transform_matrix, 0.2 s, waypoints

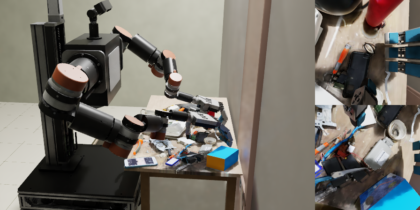R 510 -2 65, -21 -1 -98, -97 16 21, 140, tips -101 -35 149, -162 -197 129, -135 -220 124, -105 -237 123. L 567 162 56, -17 -5 -98, 83 53 -17, 36, tips -101 64 136, -98 114 134, -72 129 133, -42 139 125. Camera 477 -1714 864, -10 93 -34, 99 10 0
right matrix: -0.152 -0.966 -0.210 0.510 -0.988 0.157 -0.006 -0.002 0.038 0.207 -0.978 0.065; gripper: 0.140; thumb: -0.101 -0.035 0.149; index: -0.162 -0.197 0.129; middle: -0.135 -0.220 0.124; ring: -0.105 -0.237 0.123
left matrix: -0.531 0.831 -0.167 0.567 0.846 0.530 -0.055 0.162 0.043 -0.171 -0.984 0.056; gripper: 0.036; thumb: -0.101 0.064 0.136; index: -0.098 0.114 0.134; middle: -0.072 0.129 0.133; ring: -0.042 0.139 0.125

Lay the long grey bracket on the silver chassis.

right matrix: -0.161 -0.966 -0.202 0.507 -0.987 0.160 0.021 -0.003 0.012 0.203 -0.979 0.075; gripper: 0.141
left matrix: -0.532 0.833 -0.151 0.566 0.847 0.527 -0.071 0.161 0.020 -0.166 -0.986 0.069; gripper: 0.040; thumb: -0.102 0.065 0.136; middle: -0.071 0.129 0.132
